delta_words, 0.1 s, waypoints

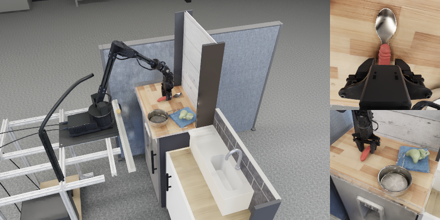R 2 859 1124, 2 100 -1, 44 -2 -90, 39. Camera 878, 0 65 76, 100 1 0

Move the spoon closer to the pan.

R left 2 down 5 tipaway 0 close 1
